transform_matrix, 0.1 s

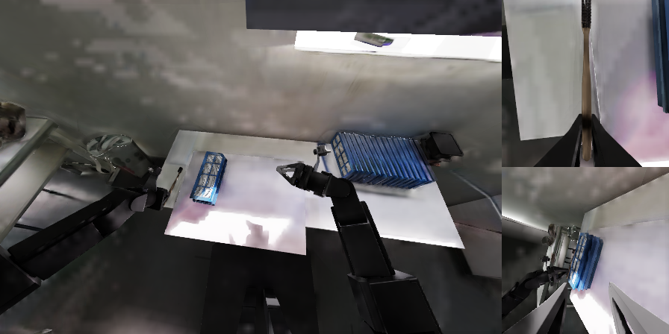R 451 -52 178, 48 82 -32, 23 -47 -86, 43. L 397 373 57, 40 -9 -91, -21 -98 1, 10. Base. Camera 218 26 634, 47 5 -88, 4 -100 -3
right matrix: 0.849 0.227 0.477 0.451 -0.336 -0.465 0.819 -0.052 0.407 -0.856 -0.319 0.178; gripper: 0.043
left matrix: 0.890 -0.209 0.405 0.397 -0.187 -0.978 -0.092 0.373 0.415 0.006 -0.910 0.057; gripper: 0.010
base: 0.000 0.000 0.000

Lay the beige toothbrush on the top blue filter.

right matrix: 0.849 0.226 0.477 0.451 -0.337 -0.464 0.819 -0.052 0.406 -0.857 -0.318 0.178; gripper: 0.044
left matrix: 0.898 -0.202 0.391 0.397 -0.182 -0.979 -0.088 0.355 0.401 0.008 -0.916 0.091; gripper: 0.000
